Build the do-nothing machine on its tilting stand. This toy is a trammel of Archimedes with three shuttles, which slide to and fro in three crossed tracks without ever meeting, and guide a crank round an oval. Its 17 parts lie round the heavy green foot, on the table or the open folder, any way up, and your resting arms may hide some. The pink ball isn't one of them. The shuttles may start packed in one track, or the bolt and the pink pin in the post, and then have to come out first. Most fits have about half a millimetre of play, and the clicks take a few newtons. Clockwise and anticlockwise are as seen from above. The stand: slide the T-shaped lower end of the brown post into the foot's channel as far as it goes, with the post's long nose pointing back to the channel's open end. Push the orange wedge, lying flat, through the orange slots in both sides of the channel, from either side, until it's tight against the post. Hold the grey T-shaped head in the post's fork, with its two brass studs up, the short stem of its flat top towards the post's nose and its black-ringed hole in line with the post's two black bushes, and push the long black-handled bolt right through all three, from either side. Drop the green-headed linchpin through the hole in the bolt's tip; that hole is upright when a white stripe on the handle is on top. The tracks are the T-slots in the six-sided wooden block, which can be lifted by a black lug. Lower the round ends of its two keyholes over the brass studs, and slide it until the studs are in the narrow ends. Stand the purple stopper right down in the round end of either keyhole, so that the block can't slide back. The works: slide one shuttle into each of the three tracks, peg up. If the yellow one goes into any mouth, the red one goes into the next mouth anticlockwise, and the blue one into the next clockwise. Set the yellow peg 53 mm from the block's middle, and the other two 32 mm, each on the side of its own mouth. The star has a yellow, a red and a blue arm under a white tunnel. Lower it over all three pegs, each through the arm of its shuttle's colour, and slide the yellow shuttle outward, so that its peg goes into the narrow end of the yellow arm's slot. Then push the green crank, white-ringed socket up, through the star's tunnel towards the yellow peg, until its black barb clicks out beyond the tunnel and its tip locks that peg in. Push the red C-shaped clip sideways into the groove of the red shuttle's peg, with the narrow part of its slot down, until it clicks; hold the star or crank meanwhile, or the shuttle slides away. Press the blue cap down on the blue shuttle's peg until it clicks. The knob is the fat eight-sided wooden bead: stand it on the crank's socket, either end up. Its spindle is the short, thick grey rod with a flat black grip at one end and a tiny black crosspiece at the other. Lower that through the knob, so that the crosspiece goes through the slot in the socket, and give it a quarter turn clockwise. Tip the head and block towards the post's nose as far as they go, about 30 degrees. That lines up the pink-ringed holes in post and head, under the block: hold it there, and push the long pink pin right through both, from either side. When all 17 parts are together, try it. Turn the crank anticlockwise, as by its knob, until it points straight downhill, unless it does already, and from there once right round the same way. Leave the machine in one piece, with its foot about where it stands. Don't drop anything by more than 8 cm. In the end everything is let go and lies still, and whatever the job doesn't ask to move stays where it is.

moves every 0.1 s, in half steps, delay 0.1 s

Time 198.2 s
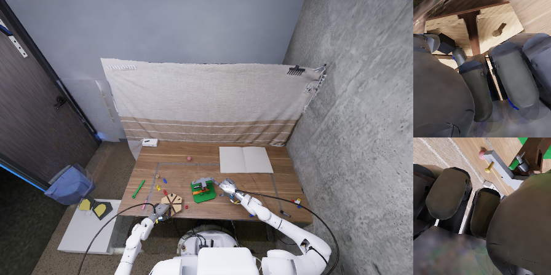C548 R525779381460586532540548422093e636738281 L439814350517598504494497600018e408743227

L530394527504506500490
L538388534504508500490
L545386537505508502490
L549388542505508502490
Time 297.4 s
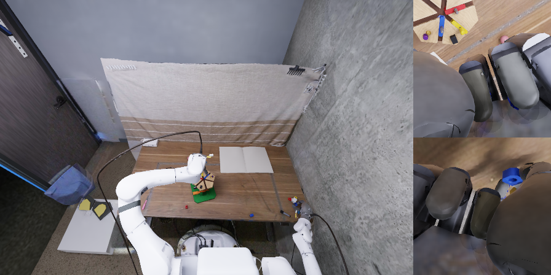C548 R672818368483577562404501472018e625751238 L498736391494597479475519595092e426662321

R431462523503486496490
R431462523503486496490
R458470520505490497490
R458470520505490497490
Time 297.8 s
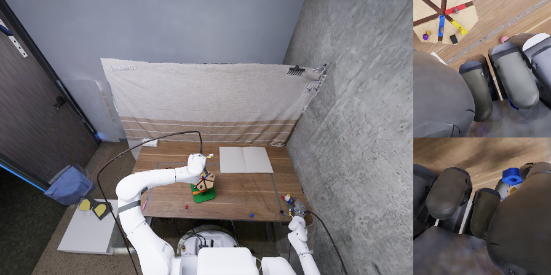C548 R660814371478577560407501465018e625750236 L498736391494597479475519595092e426662321

R448466521503490496490
R430462526503486496490
R457468521504490495490
R458470520504492495490
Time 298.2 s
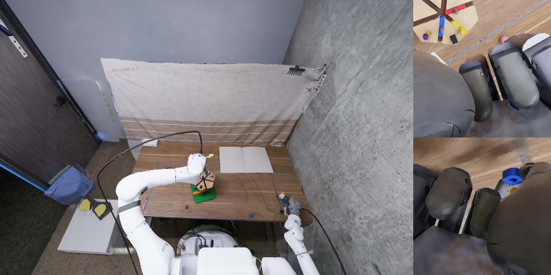C548 R649811373475577558409502458018e626749236 L498736391494597479475519595092e426662321

R448468521503490496490
R428460527504486498490
R457466521505490497490
R457466521505490497490
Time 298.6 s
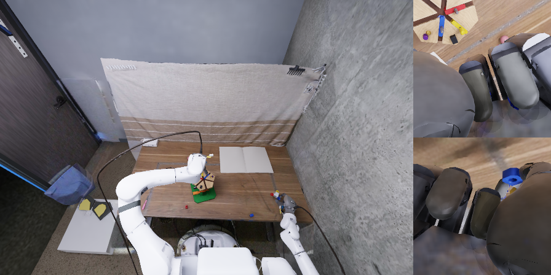C548 R639808375472578556412502452018e627748237 L498736391494597479475519595092e426662321

R447464524504490495490
R428460527504486495490
R453466523505490497490
R456466524504490498490
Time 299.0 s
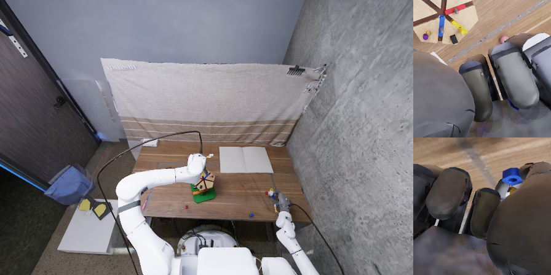C548 R628805377469578554415503447018e628748238 L498736391494597479475519595092e426662321

R447464524504490498490
R427456530505486497490
R454466524505490497490
R456466524505490497490
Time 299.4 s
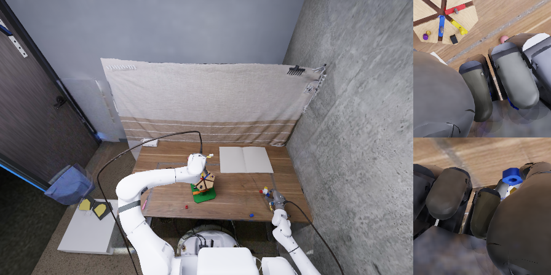C548 R617802380465578552419503441018e629748242 L498736391494597479475519595092e426662321

R445462525505488497490
R426458528505486497490
R456464524505492497490
R456464524505490497490
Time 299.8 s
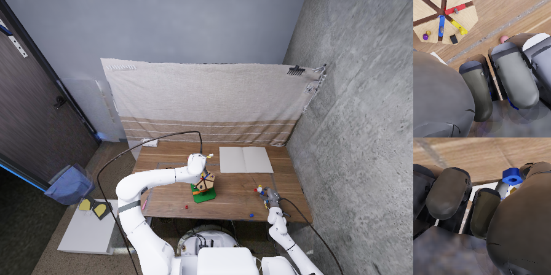C548 R607799382463579549423504436018e630748246 L498736391494597479475519595092e426662321

R445462525505488497490
R428458527505486497490
R453464523505490497490
R454462524506490499490
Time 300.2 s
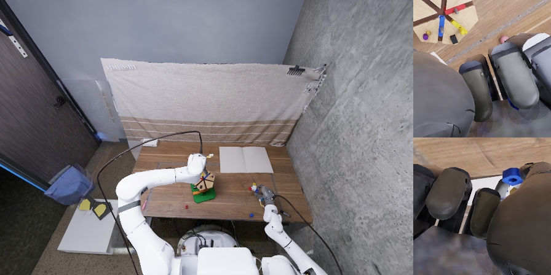C548 R596796384460579546428504431018e631748252 L498736391494597479475519595092e426662321

R445460525505490497490
R428456527507486496490
R452462525508490498490
R454464524506490499490
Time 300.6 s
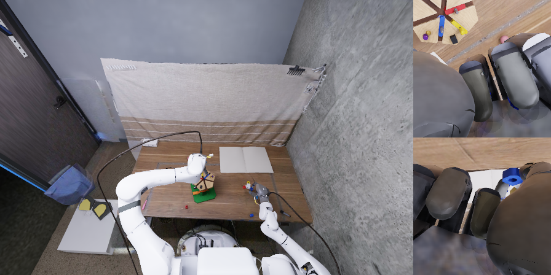C548 R585793387457579544433505426018e631748258 L498736391494597479475519595092e426662321

R445462525504490498490
R428456527505486497490
R454460524508490498490
R454460524506492499490
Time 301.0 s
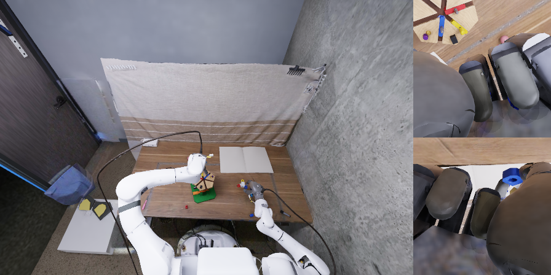C548 R575790389455580540438505421018e631749266 L498736391494597479475519595092e426662321

R443462526505490497490
R426454528506486499490
R454460524506490499490
R454460524506492499490
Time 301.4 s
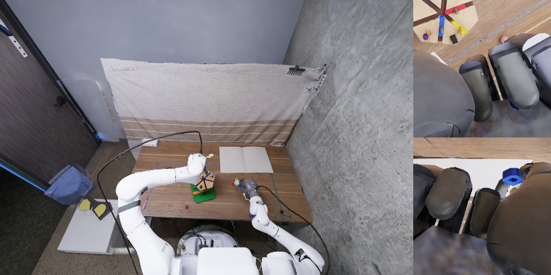C548 R564787391453580537444505417018e629750274 L498736391494597479475519595092e426662321

R442460524506490499490e480512543
R424456527506486499490e473514551
R450464522505490502490
R452464521505492502490
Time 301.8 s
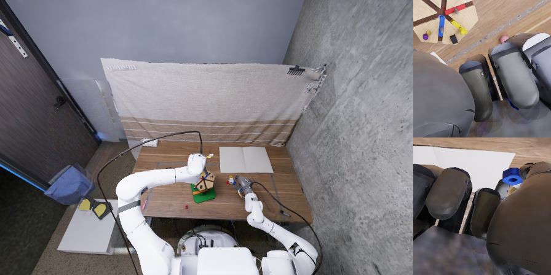C548 R553783393452581533450506414018e625752282 L498736391494597479475519595092e426662321

R445462525506490499490
R426458526506486499490
R453462523504492500490
R453462523505492502490
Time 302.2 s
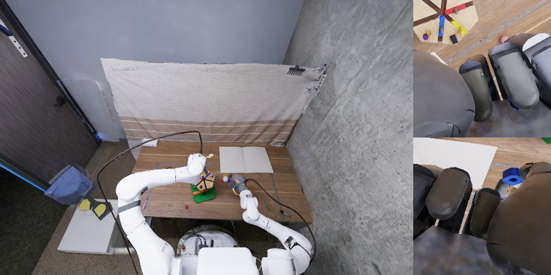C548 R543780396450581530456506410018e621752290 L498736391494597479475519595092e426662321

R443460526506490499490e466510538
R426458526506486499490e458510545
R449466518504492503490
R452464521505492502490
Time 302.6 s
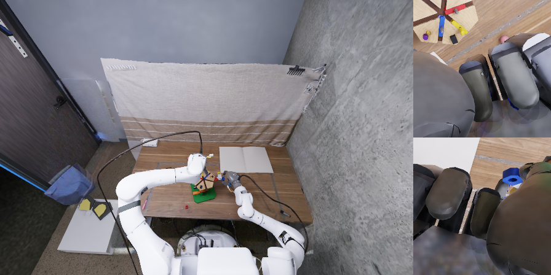C548 R532777398449582526462506408018e616753297 L498736391494597479475519595092e426662321

R445462525506490499490
R427458525504486500490
R452462521504492500490
R453460523507492501490e467502527
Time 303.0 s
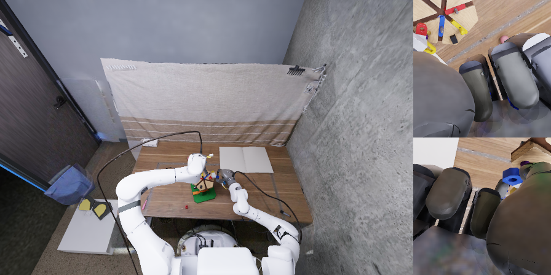C548 R522774400448582523468506405018e610753304 L498736391494597479475519595092e426662321

R444462523506490499490e460502531
R436462520503488501490
R454464520505492502490
R463468520505494502490
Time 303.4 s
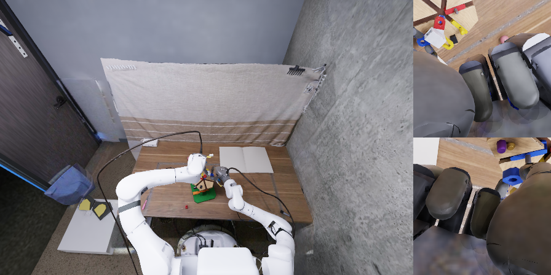C548 R512771403447582519475506403018e604753309 L498736391494597479475519595092e426662321

R466476518504496500490
R467476515504494500490
R474476514505496502490
R482478514
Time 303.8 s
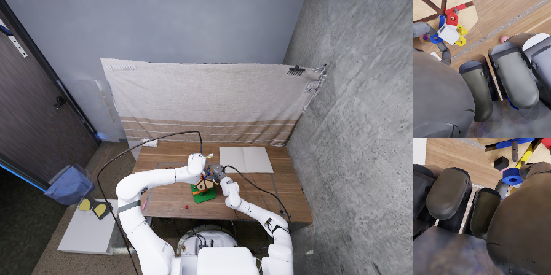C548 R506770404447583518478506403018e601752312 L498736391494597479475519595092e426662321

R490486510505498502490
R494492510
R498498510
R498500510
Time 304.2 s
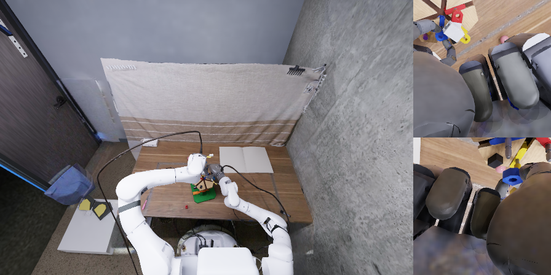C548 R504771405446582518479507402018e599752312 L498736391494597479475519595092e426662321

R498500508
R498494508
R499488507
R499484507
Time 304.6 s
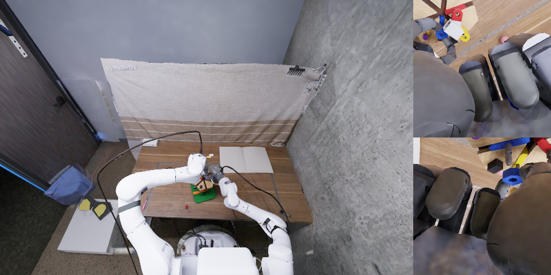C548 R504773405446582518479507403018e599753311 L498736391494597479475519595092e426662321

R499484507
R499484507
R500484509
R501486506
R500488504
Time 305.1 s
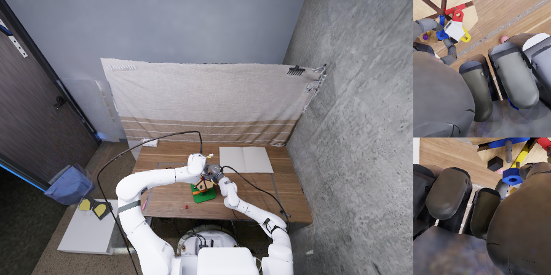C548 R504772405446582518479508403018e599753311 L498736391494597479475519595092e426662321

R502492504
R502496504
hold
hold
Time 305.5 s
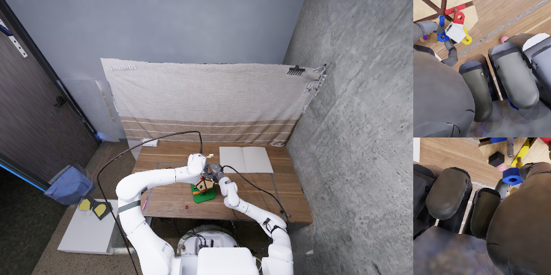C548 R504771406446582519479509403018e599753311 L498736391494597479475519595092e426662321

hold
R501506502
R500512504499498503490
R501514502
R504518503
R502518504501500502490
